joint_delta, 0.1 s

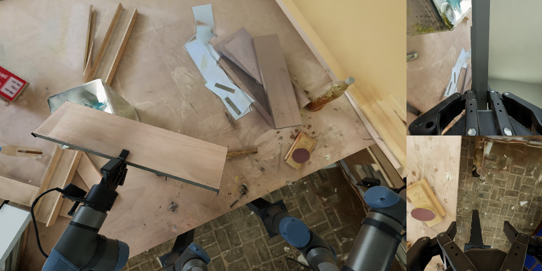R joints -152 -69 -117 -84 90 -340, 42 -667 253, 0 -1 -100, -99 -13 0, 88. L joints -66 -77 -109 -37 34 -53, 578 182 508, 71 -59 -38, 29 -24 93, 20. Camera 439 -38 1083, 17 -7 -98, -40 -92 0

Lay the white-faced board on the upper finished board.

L398460512588551422480
